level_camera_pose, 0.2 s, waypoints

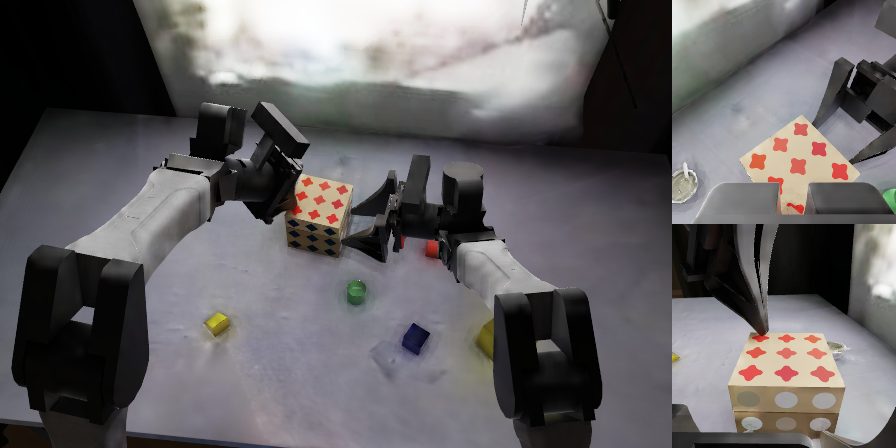R 36 801 552, -95 15 26, 26 -1 97, 60. L -65 734 546, 63 62 46, 59 0 -81, 0. Camera 834, 1 82 57, 100 -1 0
R509700388405515526526499597060 L484683387563562546559500419000

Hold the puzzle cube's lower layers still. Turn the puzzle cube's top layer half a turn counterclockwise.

R508704388405517527527502596059 L483689385561567543561497421000
